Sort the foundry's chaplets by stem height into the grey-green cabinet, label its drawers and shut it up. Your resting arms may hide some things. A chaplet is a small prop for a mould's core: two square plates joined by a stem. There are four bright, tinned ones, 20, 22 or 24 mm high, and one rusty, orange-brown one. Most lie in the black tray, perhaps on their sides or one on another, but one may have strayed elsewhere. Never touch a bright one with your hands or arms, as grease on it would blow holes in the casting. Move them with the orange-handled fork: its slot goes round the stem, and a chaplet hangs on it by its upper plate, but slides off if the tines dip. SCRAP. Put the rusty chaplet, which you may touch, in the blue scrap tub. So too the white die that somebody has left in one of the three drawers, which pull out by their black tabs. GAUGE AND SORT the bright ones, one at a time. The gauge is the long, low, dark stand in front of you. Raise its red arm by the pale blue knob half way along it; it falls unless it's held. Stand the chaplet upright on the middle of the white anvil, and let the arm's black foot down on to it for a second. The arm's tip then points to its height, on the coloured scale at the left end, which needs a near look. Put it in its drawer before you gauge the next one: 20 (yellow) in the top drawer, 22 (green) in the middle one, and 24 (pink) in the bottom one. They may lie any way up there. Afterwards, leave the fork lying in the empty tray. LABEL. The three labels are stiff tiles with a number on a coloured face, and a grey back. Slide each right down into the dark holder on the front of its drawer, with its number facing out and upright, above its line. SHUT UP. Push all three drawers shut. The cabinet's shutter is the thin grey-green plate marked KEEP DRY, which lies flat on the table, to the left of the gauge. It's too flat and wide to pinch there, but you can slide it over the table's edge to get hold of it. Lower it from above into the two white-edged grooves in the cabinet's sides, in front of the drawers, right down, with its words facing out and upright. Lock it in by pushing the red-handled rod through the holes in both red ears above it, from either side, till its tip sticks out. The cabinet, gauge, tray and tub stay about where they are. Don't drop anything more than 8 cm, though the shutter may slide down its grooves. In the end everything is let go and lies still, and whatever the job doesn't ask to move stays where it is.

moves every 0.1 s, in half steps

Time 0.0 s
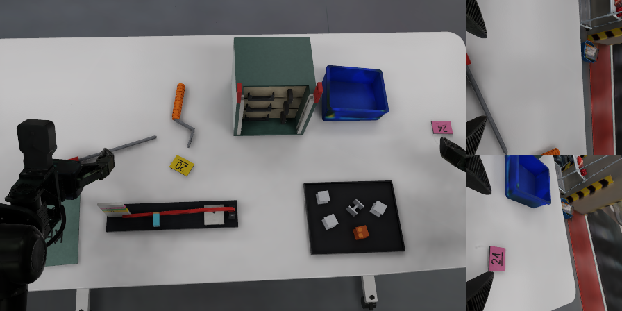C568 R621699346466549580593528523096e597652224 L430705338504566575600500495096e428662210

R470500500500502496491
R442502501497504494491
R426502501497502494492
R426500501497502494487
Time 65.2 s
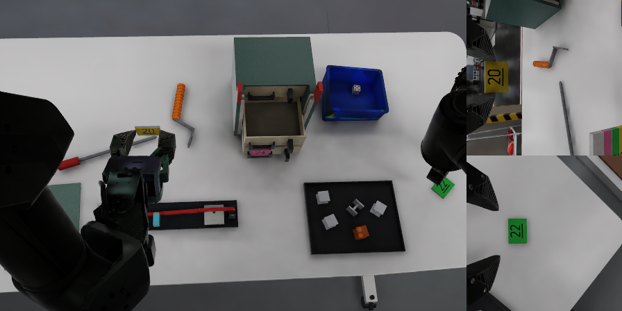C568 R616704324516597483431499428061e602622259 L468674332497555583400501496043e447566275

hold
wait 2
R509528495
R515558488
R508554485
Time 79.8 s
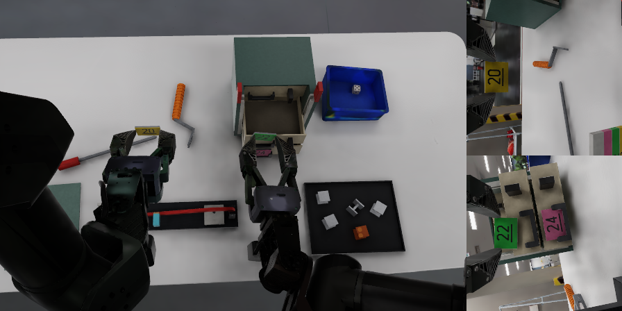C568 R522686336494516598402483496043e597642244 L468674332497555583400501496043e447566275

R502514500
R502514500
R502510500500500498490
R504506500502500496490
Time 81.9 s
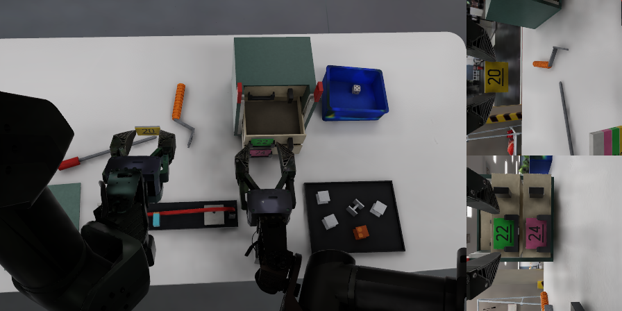C568 R522692336497520598400502496053e595641247 L468674332497555583400501496043e447566275

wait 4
R503474473
R504450449498500500500
R511450476486500502494
R520458518476498501494
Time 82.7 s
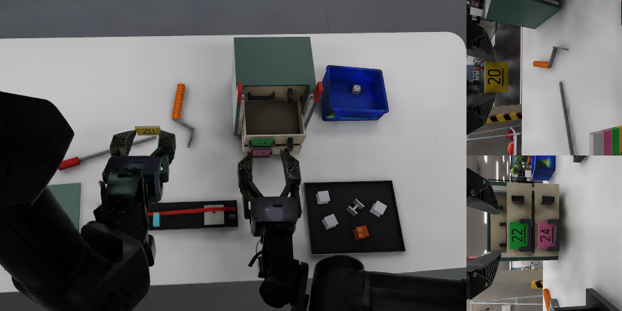C568 R523687330497528596400502496051e601636247 L468674332497555583400501496043e447566275

R530456545474500501487
R532460553472500501490
R518470536486500500493
R520468534488500499489
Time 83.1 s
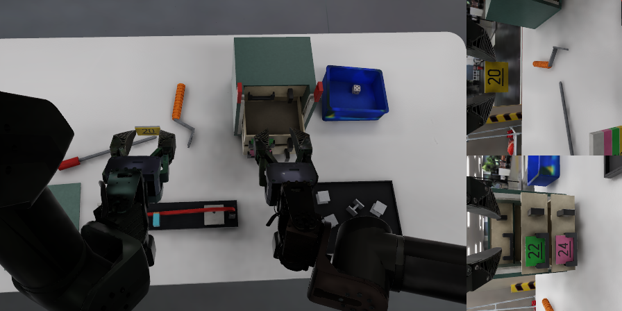C568 R528682338497545589400501496039e607626251 L468674332497555583400501496043e447566275

R519486528478500501491
R523468540484502500493
R513478525492500499500
R513482521494500501491
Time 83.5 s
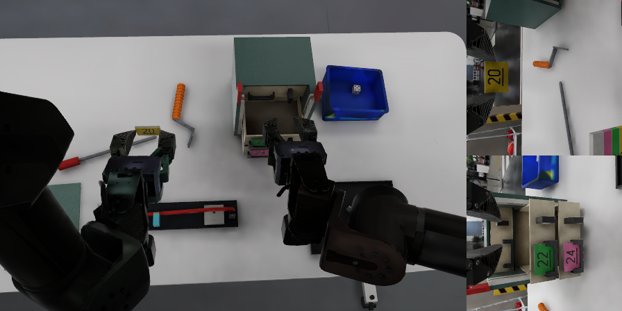C568 R531680342496555583400500496031e609620254 L468674332497555583400501496043e447566275

R514490516490500499491
R515486522492500499494
R513486521494500501500
R514490516494502499500
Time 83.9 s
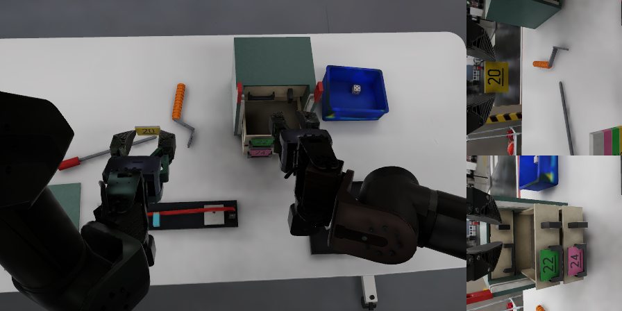C568 R533679345496560580400499495024e610617255 L468674332497555583400501496043e447566275

R512490515494502499500
R510488515494500499500
R508490513496500500500
R505492509
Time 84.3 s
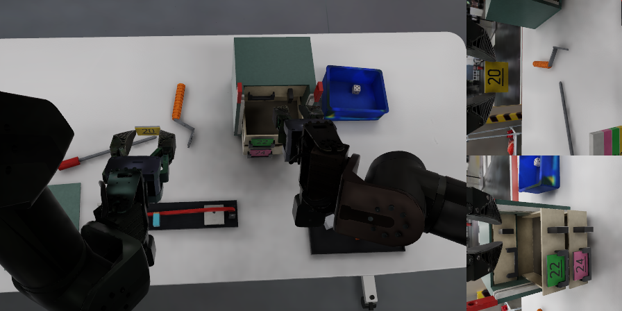C568 R535677347496564577400499496024e609615256 L468674332497555583400501496043e447566275

R504498503
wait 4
R501514522
R499530544498500498500
R499532542
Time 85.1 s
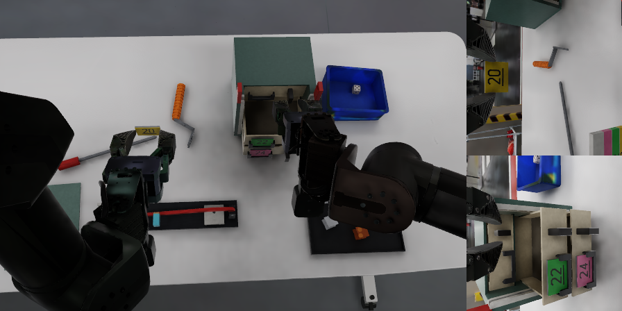C568 R535681353496565576400499496024e607616258 L468674332497555583400501496043e447566275

R500526532
R504516516502500498476
R507508505500500498476
R502504498500500500485
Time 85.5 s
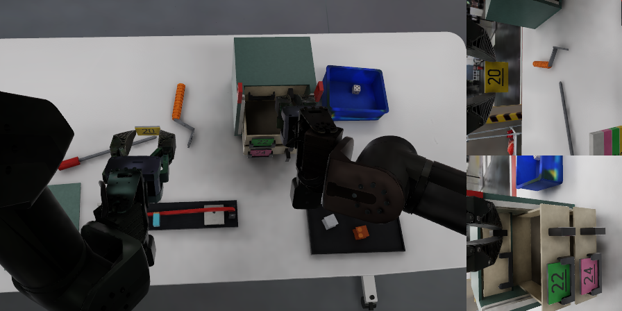C568 R535683356497564577400500496009e605616260 L468674332497555583400501496043e447566275

R500504498500500500492
R500504498500500500492
R500504498500500500492
R500504498
R500504498
R499504490
R500504482
R500504454
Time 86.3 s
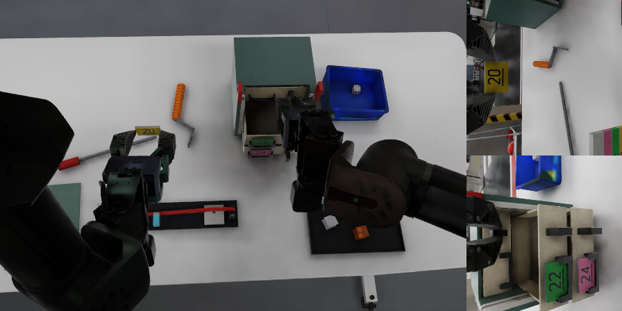C568 R535683355497564577400500496009e606617259 L468674332497555583400501496043e447566275

R502504431
R501504439
R501504439
R502504429
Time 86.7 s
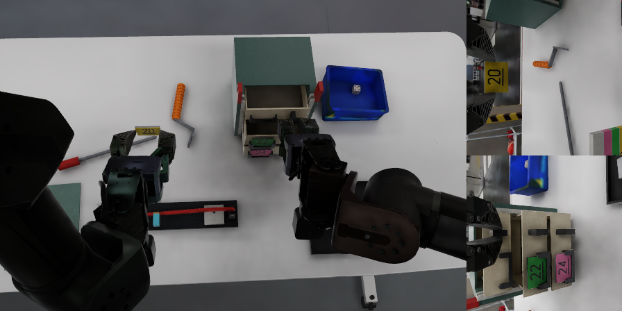C568 R536683342497564577400500496009e611617254 L468674332497555583400501496043e447566275

R501504437
R499504456
R500504466
R500504480498500500515
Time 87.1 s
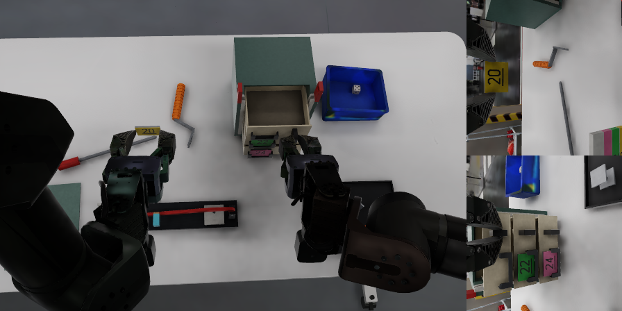C568 R536683334497564577400500496009e614618250 L468674332497555583400501496043e447566275

R499504490498500500515
R499502494498500500513
R498500496500500500505
hold
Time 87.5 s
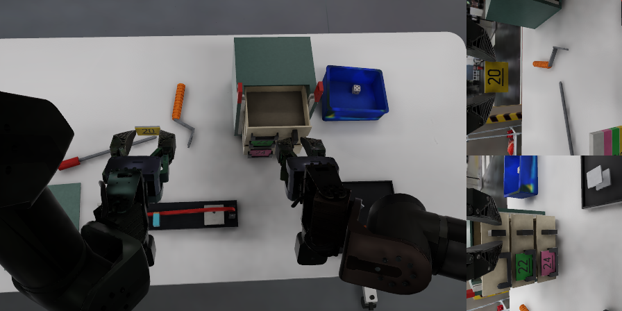C568 R536683333497564577400500496022e614617250 L468674332497555583400501496043e447566275

hold
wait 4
R501464488
R501428476
R501402488
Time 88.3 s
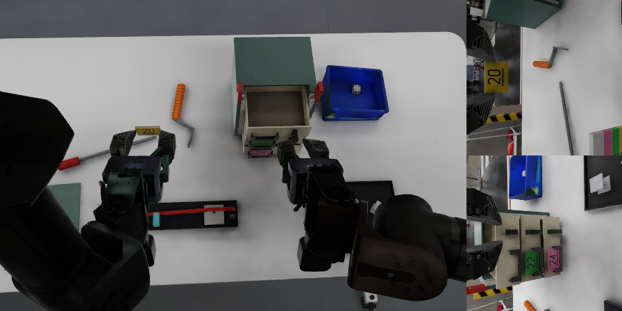C568 R536675329497565576400500496022e616615249 L468674332497555583400501496043e447566275

R500398502e514470498
R501432508e506486499
R501472508
hold
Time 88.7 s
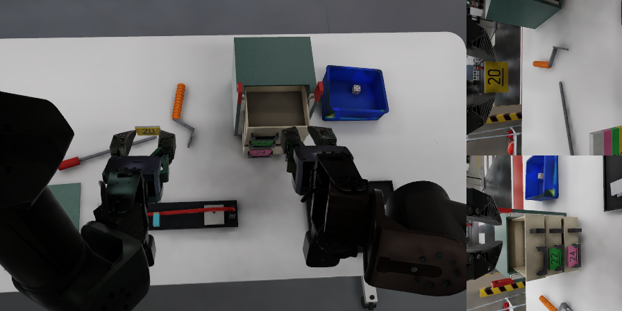C568 R536665330497564577400500496022e618611249 L468674332497555583400501496043e447566275

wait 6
R514514486490498499500 L530498496
R529526472479496496500 L559496491500500496490
R535524472479496496500 L579494490501502494490
R533522474481496496500 L575496491501500494490
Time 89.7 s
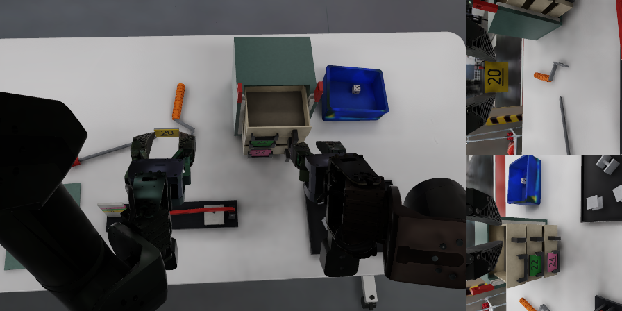C568 R541671324496574567400501493022e621608246 L478673331498554584400502496043e448568275

R537526473479496496500 L575498491499500494490
R537526475479496496500 L575496489499500494490
R541526473479496496506 L576494493501502492490
R541528471477496497506 L578498497501502492490
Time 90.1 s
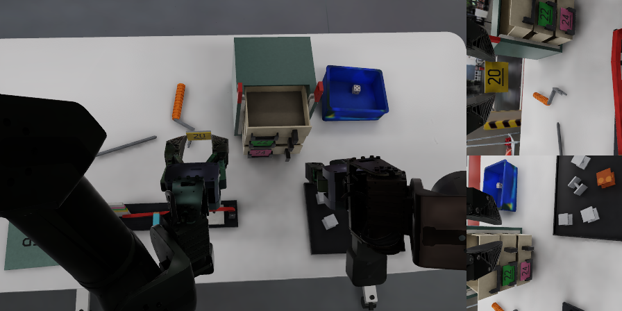C568 R547676318495583555401501489023e623605243 L491672329500554584400506496043e449572277

R537526475479498496500 L566500498501500494490e499540508
R534524478481498496500 L569502504501500492490e499546508
R533526474481496496500 L568506510501498490490
R535528474479496496500 L574504513503498488490
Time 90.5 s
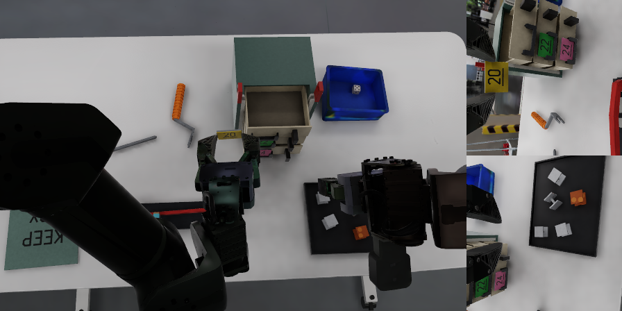C568 R555683310496592540401502485028e625603242 L506672330502553585401511496043e450581278

R524518485488498497500 L551502506501500492490
R524518485488498497500 L548506510501498492490
R531526472479496496500 L560506517501498490490e500558502
R537530473477496497500 L569508518501498488490
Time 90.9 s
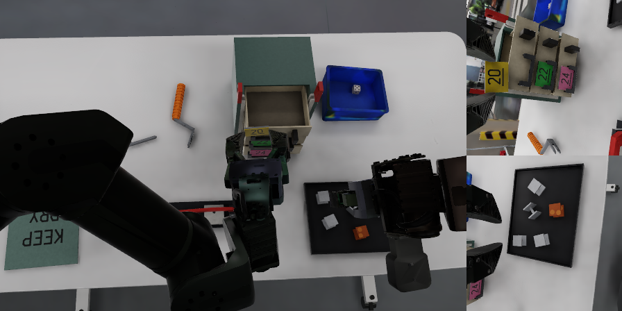C568 R560688305497596527402502482028e625602242 L518673333505552585402517496043e451590279

R537530471477496497505 L538506512501498492490
R537530469477496497505 L512504503e484534498
R531528474481496496500 Le474530499
R519516488490498497500 L494502503
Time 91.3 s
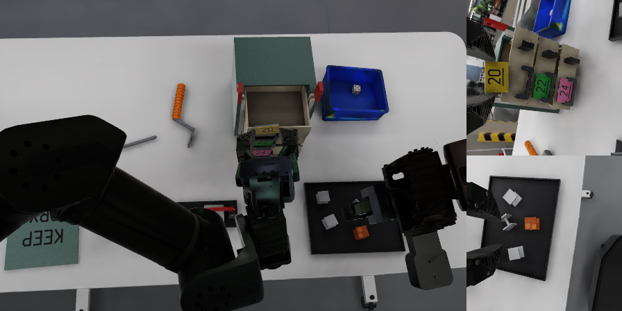C568 R567694299498599513402501479032e624602243 L522673334506551586402519496043e449597278

R513512490492500499500
R515514488490498499500 Le479524496
R515514488490498497500 Le473534495
R511510491492498499500 L496504502
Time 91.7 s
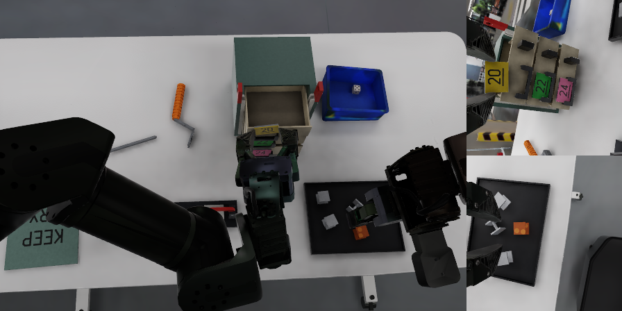C568 R570696296499600506402500478032e623603244 L521674334506551586402520495043e447600278

R509508493494498499500
R509508493494500499500
R509508493494500499500 Le473534493
R509508495496498498500 Le469540492
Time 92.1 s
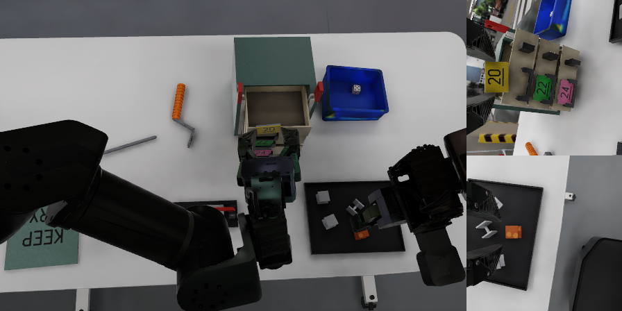C568 R572698295499600502403500478032e623603245 L522673334507551586402519497043e445602278

R507506495496498498500 L494504501
R504504498
hold
hold
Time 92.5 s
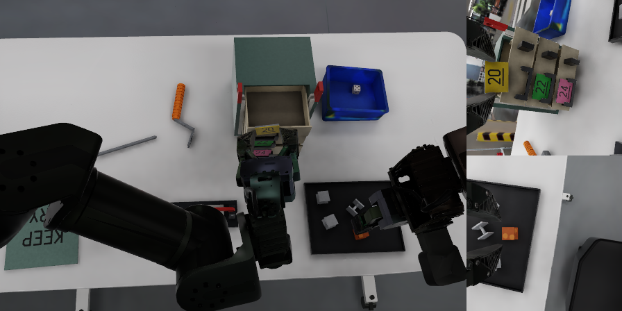C568 R572699294500600500403500477032e622603245 L522673334506551586402520495043e444605277

hold
hold
hold
hold
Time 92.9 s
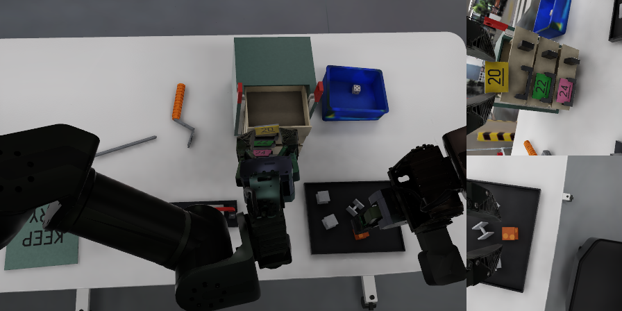C568 R572699294500600500403500477032e622604246 L522673334506551586402520495043e443605277

hold
R500530500500502500500 L499506508498500500490
R498560500500504502500 L498512514496502502490
R497558492 L497512512
R499548492 L499510506e487524493
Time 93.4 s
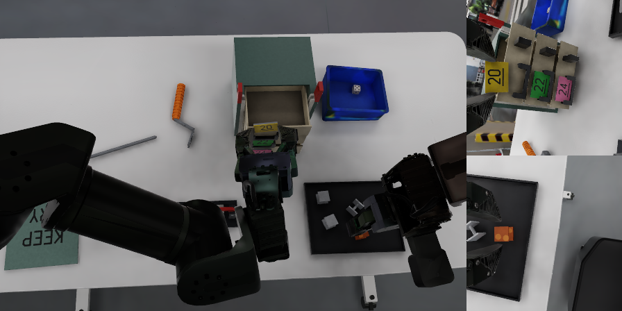C568 R572708294499600500402499478032e621607246 L521675336507552585402518496043e442606277

R498546496 L500512502e487532492
R499530494500502500468 L496516500
R499510494500502500468 L498514500
R500500498500500500477 L498508498498500502490
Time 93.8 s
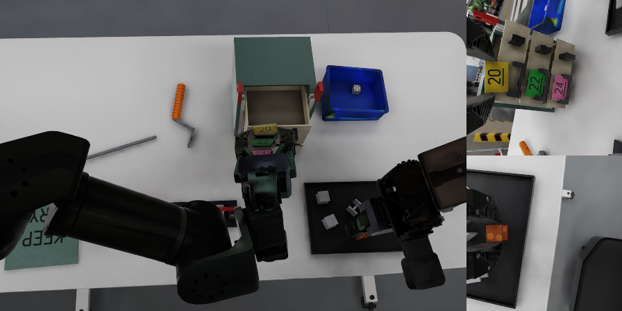C568 R572712294499600501402500479021e620608246 L521678336506553585402518496043e441610275

R500500498500500500480 L494506499e491516495
R500474498500500500480 L498508500500500514490e506514497
R500454498500500500480 L502512500499498522490
R498448504 L504510500499498524490
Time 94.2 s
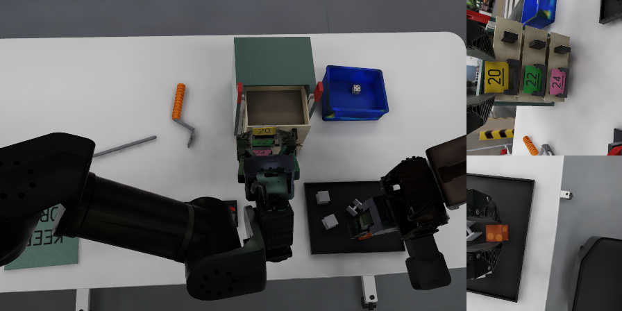C568 R572708293500600500402500479021e621607246 L521679336501554584401510496043e443612275

R498468504 L502506500500500514490
R500474502 L500506500497500506490e499516494
R500474500 L500510498497500504490e493522493
R500474502 L500508500
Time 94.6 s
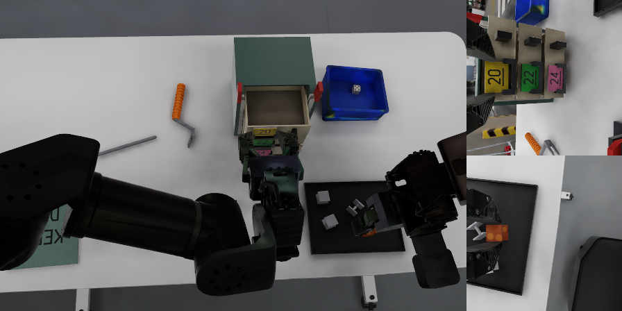C568 R572701293500600500402500479021e623605245 L521680336497555584400502495043e444613275

R500478502 L502508500496500502490
R500482502 L502508500
R498482502 L502504500e497516494
R498482500 L502506498498500502490e495520493
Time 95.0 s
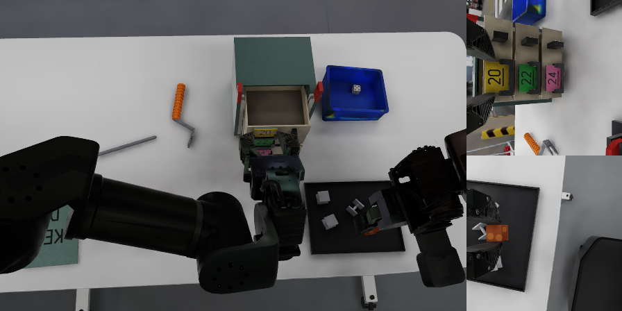C568 R572698294500600500402500479021e623603245 L522681336497556583400500496043e444615274

R500482502 L500508498
R500488502 L502504500
R500494502
hold
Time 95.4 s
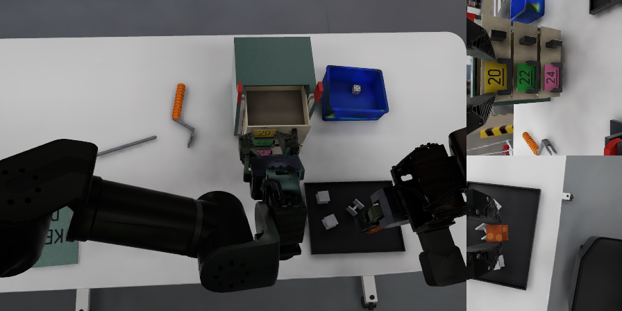C568 R572696294500600501402500479021e623603245 L521682336496556583400500495043e444616274

hold
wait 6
R500498530502512504490 L500502498498500500514
R497498561505526509490 L500502498498500500512
R498498553505522507490 L500500500500500500509
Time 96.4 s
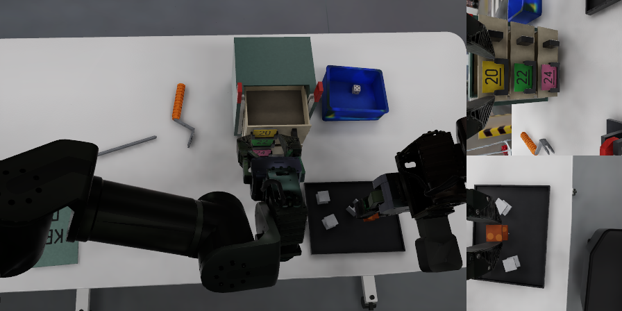C568 R572696300496600503401496489021e623603246 L522683336496557582400500495052e444616274

R500498550507522505490 L500496502
R498498565507530507490 L500496502
R500500548505522507490 Le493516493
R501502544505520507490 L500472484e485510496
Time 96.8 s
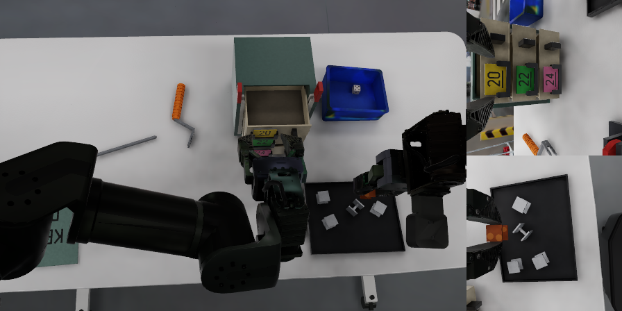C568 R572695310492599508400492503021e622603247 L522682335497556583400500496053e444617273

R500502554505524507490 L494452466
R498502553505524505490 L504444467
R499502557505526507490 L478476485494504501496
R500502564507530509490 L449506496486504502500
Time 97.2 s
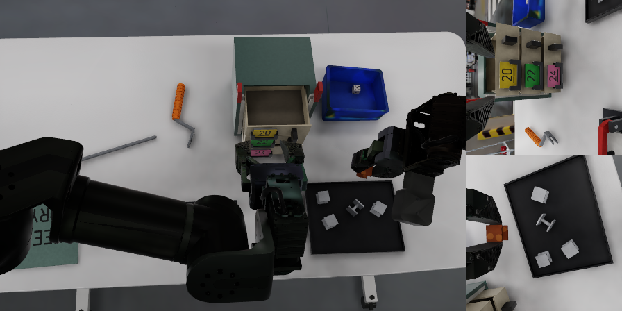C568 R571695323488598514404485523021e620605249 L519676329497560580400499497052e439614274

R502500548505522505490 L450508504490502501500
R499502540503518506490 L457514507490502499492
R498502551505522507490 L446528506486504500493
R498502555507524507490e485522510 L435532510486504502494
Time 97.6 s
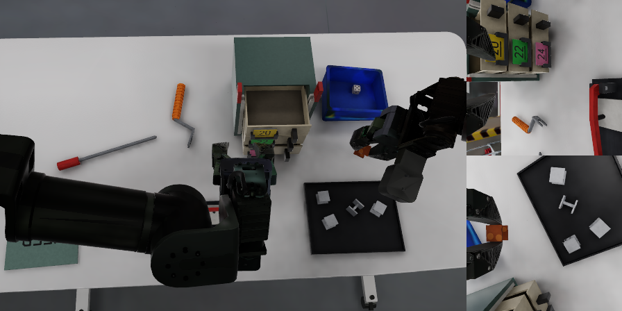C568 R571694333486597520409480537021e617606252 L509681330499568573400499499045e428612272

R498502553505524507490e485522510 L437530516486504502493
R498502553505524507490 L438532524486504502494
R500502552505524507490 L439528529488502501500e456496483
R498502555505524507490 L440526535488502501500e464494486
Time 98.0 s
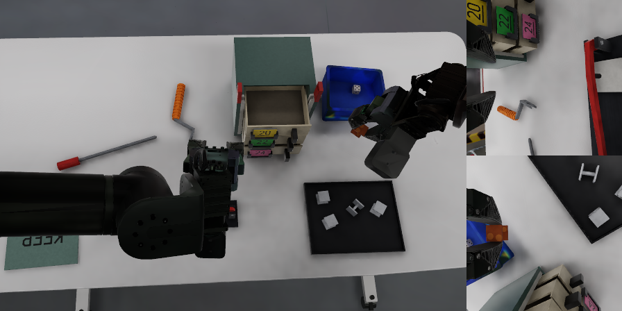C568 R571694343485595526417474549021e615609254 L499688333501574567400499503039e419610270

R499502559505526507490 L442528541488502499500
R498502551505524507490 L446522541490500501500
R498502549505522507490 L447522545490500503500
R498502553505524507490 L449524548490502501500
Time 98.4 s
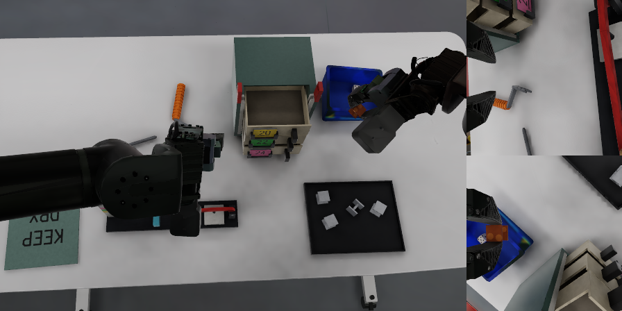C568 R571693356485593533430467563021e610612258 L489694340503581558400500505039e415608269

R498502553505524507490 L444522553490502501500
R498504549505522507490 L441524549490502503500
R500508548505522507490 L442526551490502503500
R500508546505520505490 L447528549488502501500
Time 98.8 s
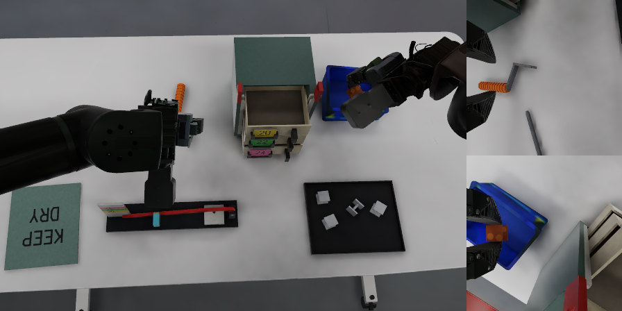C568 R571693365486591538441461571021e605613261 L480699349504585552400501507039e415605269

R498526547505518505490 L465514530494500503500
R494542551505518505490 L483502512
R497562539500512502490
R495574525
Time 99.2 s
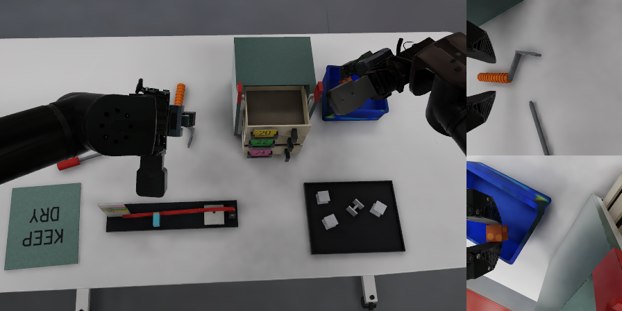C568 R570700375487589543450457575021e594617267 L475701353504586550400500507039e417605270

R500562516
R503532506500502498514
R506508501500502498512
R504502500500500500510
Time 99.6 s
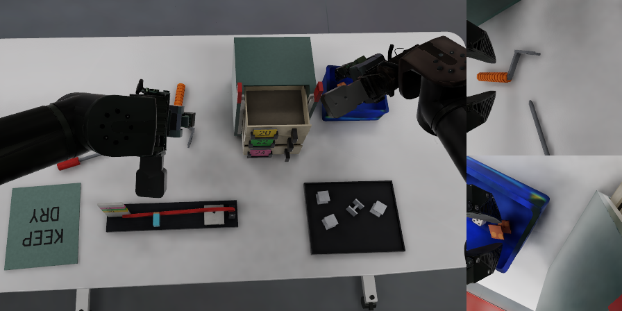C568 R569708377487590543451457576030e585618270 L475701353503586550400500507039e417605270

R502504498
hold
hold
hold
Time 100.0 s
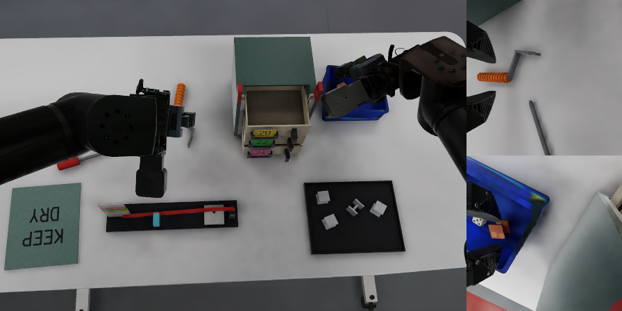C568 R569708377487590543451457576032e586618270 L475701353503586550400500507039e417605270

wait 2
R503472494
R505448487
R503438490
R497464492
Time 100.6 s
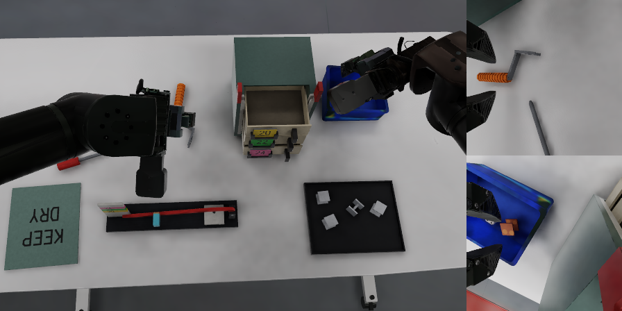C568 R571700375488590542451458576032e594617267 L475701353503586550400500507039e417605270

R497472494e519504488
R499472492e517504488
R499470494
R502474496
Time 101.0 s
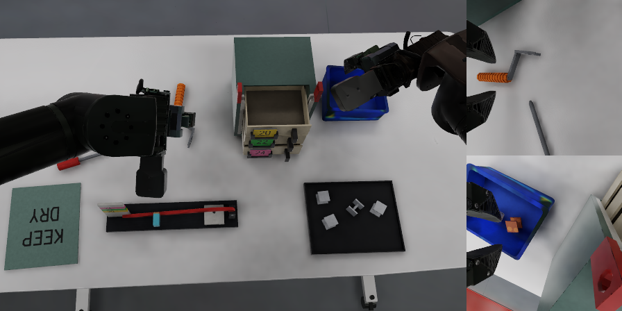C568 R571695373488590542451457576032e598617265 L475701353503586550400500507039e417605270

R500480496
R500482498
R500482498
R500482498
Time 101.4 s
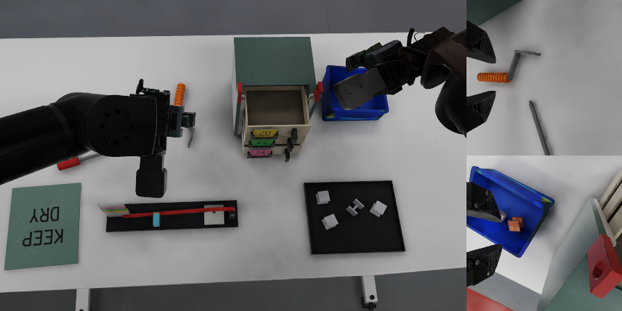C568 R571692372488590542451458576032e600616264 L475701353503586550400500507039e417605270

R500480498
R500484500
R500490502
R500496500
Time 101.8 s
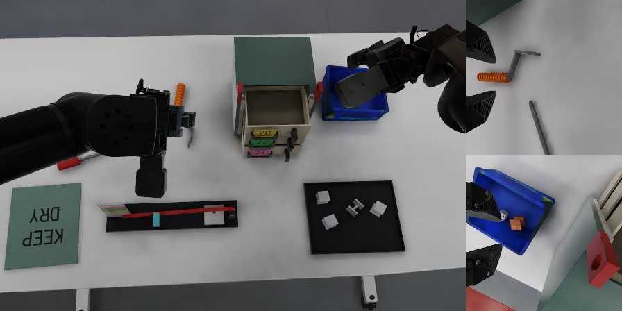C568 R571690372488590542451457576032e601615263 L475701353503586550400500507039e417605270

R500496500
hold
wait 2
L502526516
L504550532
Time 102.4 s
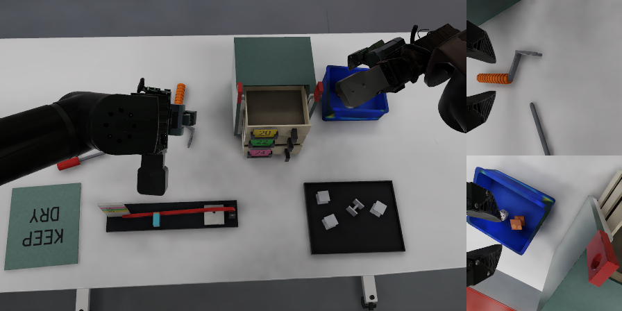C568 R571689372487590542451457576032e601615263 L476704355504586551400500508039e419606271

L499552528
L497546523
L497542523
L497528510498500500462
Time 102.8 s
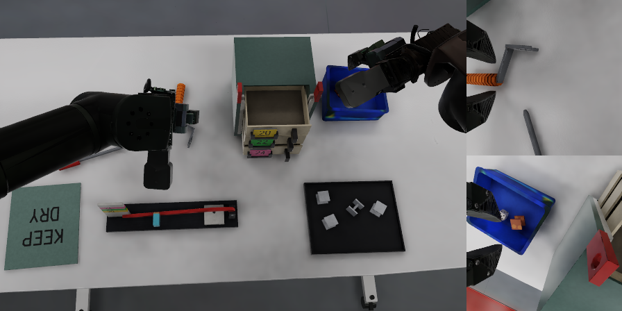C568 R571689372487590542451457576032e601615263 L477712360504586550400500508034e427610273

L494510503500498500462
L496502502500498500471
L498502500500500500484
L498500500500500500484
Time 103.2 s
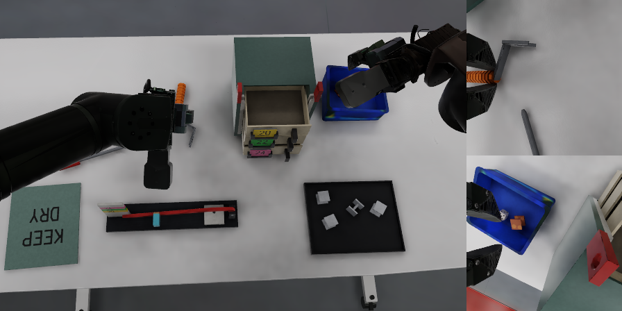C568 R571689372487590542451457576032e601615263 L476713360504586550400500507018e427610273

L498502500500500500484
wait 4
L498470498
L498440498
L505418505
L509416507
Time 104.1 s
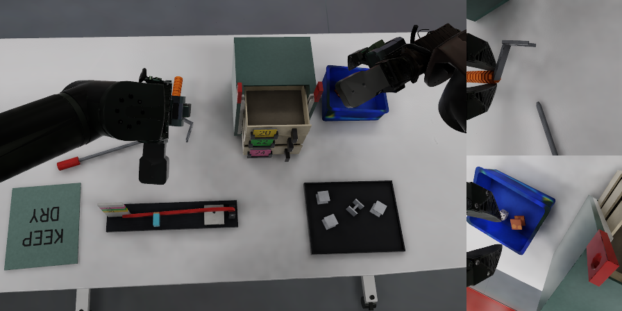C568 R571689372487590542451457576032e601615263 L475703359503587549400499507018e423606273

L507448505
L505476505
L504494502
L504494502
L504494502
L504494502
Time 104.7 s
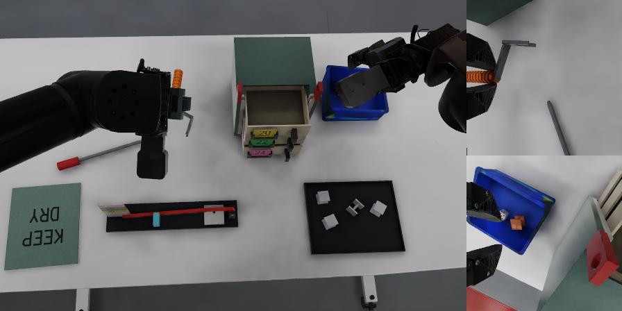C568 R571689372487590542451457576032e601615263 L476699360503587550400500507018e422603273

L504496502
hold
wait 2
L513490476509508505490
L524478451517516508490
